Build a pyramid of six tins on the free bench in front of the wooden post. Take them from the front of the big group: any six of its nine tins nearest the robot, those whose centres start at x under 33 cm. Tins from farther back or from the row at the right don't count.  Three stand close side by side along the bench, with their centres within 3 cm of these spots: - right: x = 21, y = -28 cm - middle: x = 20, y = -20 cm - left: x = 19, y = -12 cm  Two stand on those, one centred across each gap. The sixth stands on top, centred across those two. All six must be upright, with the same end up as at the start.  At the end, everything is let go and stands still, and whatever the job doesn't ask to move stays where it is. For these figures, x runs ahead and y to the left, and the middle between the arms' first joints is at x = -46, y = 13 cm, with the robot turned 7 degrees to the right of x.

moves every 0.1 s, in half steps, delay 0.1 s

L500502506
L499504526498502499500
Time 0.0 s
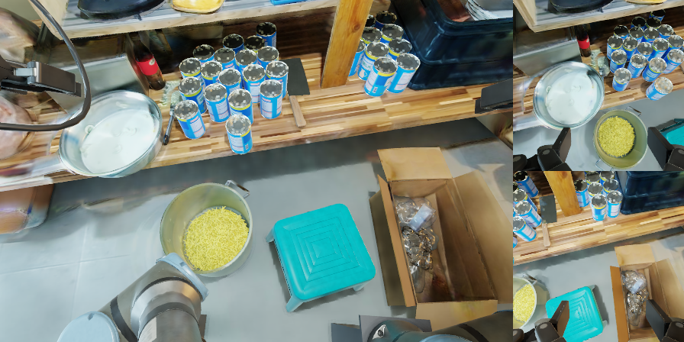C563 R592588321502589545600501494087 L415581330502586551600501493088

L500512552496502499500
L504520585494504498500
L516534614494504498500
L535550641493506496500
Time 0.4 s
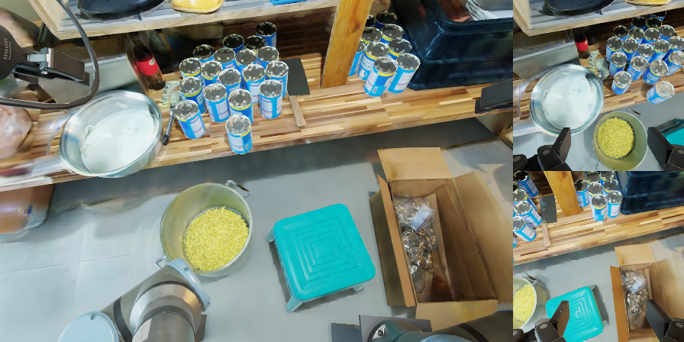C563 R592588321502589545600501494087 L415584340504587549600500492088

L562570661491508498500
L593590674490508499500
L626614679492508501500
L659636671494506500500
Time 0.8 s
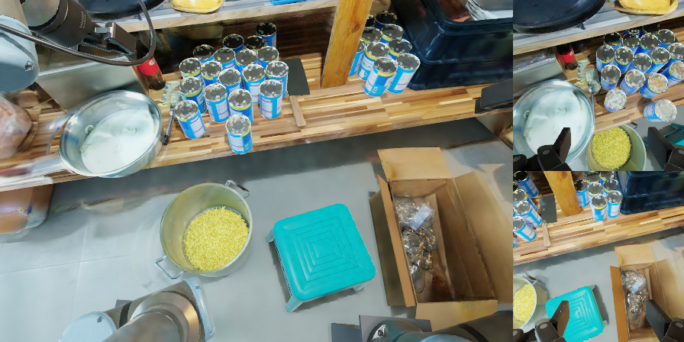C563 R592588321502589545600501494087 L427598369507590543599498487088

L689652654494506500500
L711664628496506502500
L721668599496506502500
L717666567499506502500
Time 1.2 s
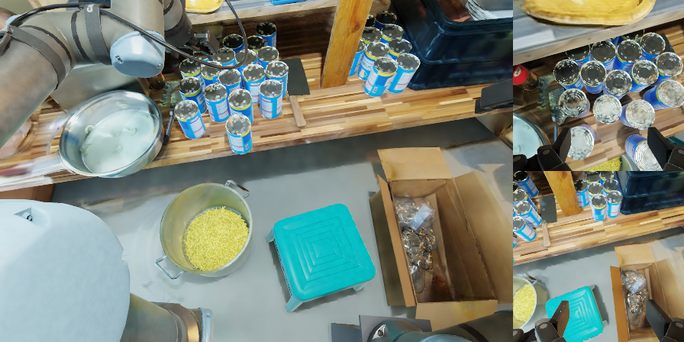C563 R592588321502589545600501494087 L461625396508591540599499483088

L699654541
L672634521502504501500
L631602507
L584564501
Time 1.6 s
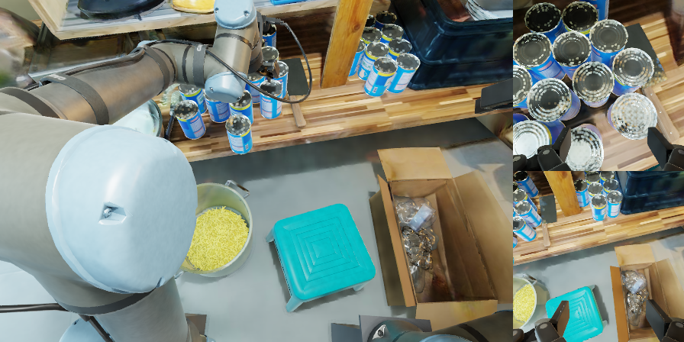C563 R592588321502589545600501494087 L495652403508591540598499481088

L537528500
L510506501
hold
hold
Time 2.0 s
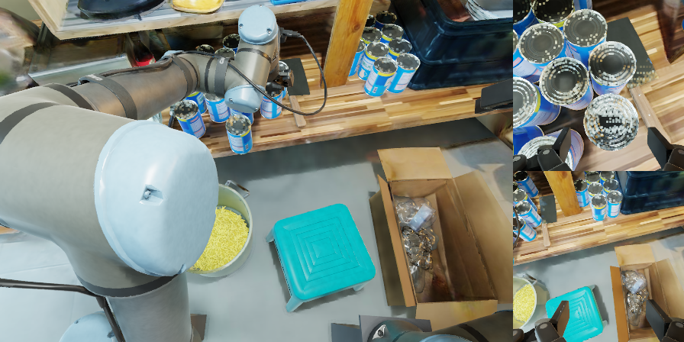C563 R592588321502589545600501494087 L503658403508591540598500480088

hold
L506510502500502500500
L510522506
L510524506
L508524509
L505526512
L505532515
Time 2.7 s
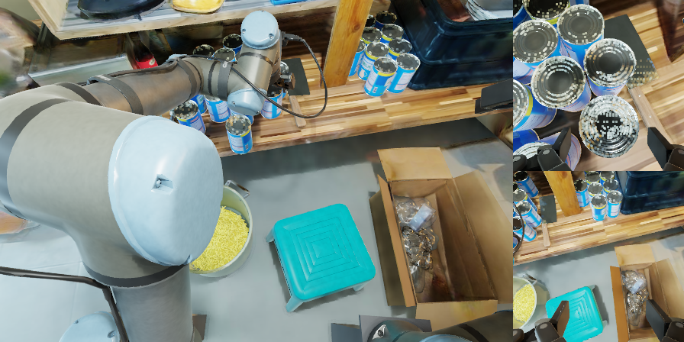C563 R592588321502589545600501494087 L504663404509591540598500480088

L504532514
L504530514
L502528513
L502520510
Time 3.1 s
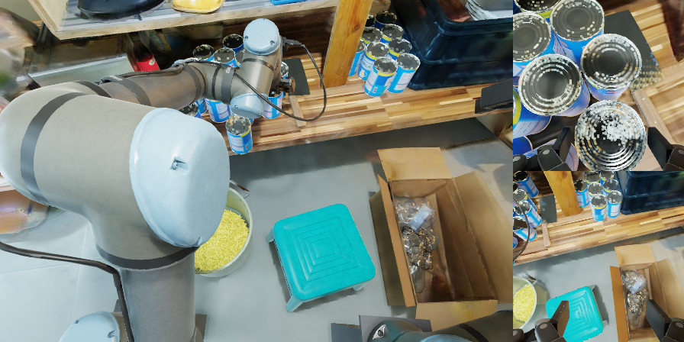C563 R592588321502589545600501494087 L505668406509591540598500480088

L502514507
L502508504502500501465
L502504504502500501465
L502502501500500500467
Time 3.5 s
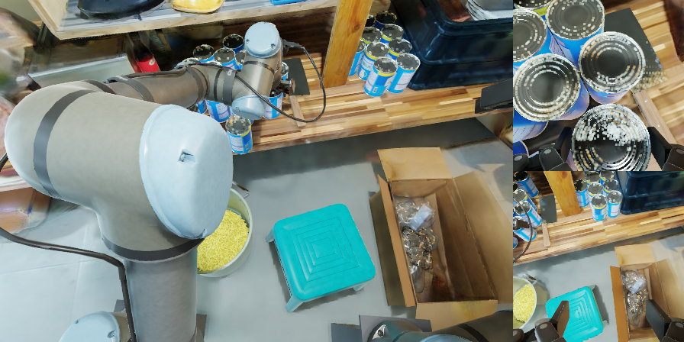C563 R592588321502589545600501494087 L505670407508591540598500480075

L500504500497500500477
L500504500498500499477
L500504500500500500477
L501492493
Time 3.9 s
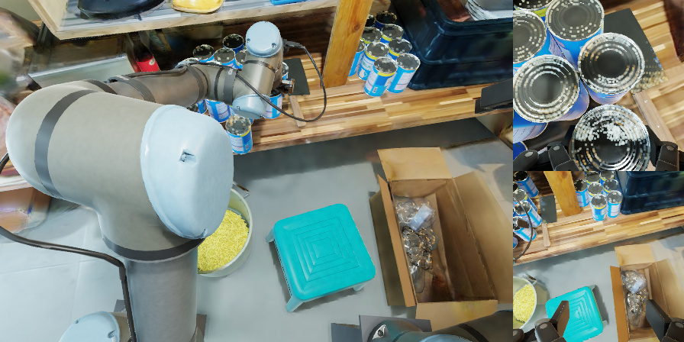C563 R592588321502589545600501494087 L505670408508591540598500480075

L500482487
L501472483
L503466484
L504466483
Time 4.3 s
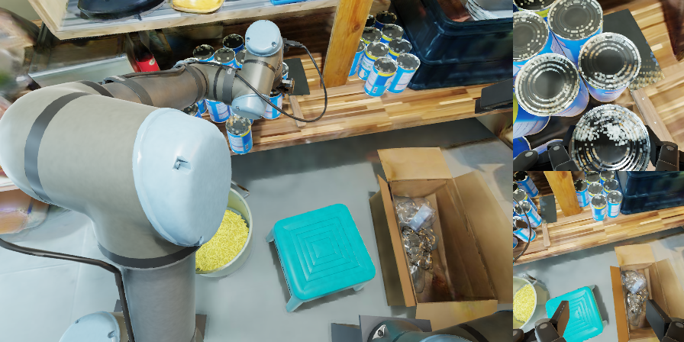C563 R592588321502589545600501494087 L505667405508591540598500480075

L504466483
L505468485
L502480491
L501488496
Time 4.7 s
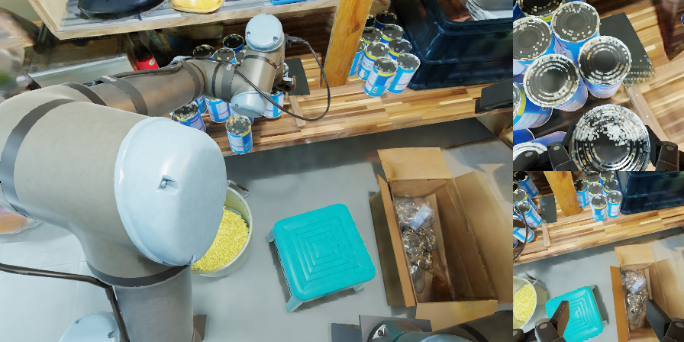C563 R592588321502589545600501494087 L506662402508591540598500480075

L500496500
L500496500
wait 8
L507498504
L531498513
L566496525
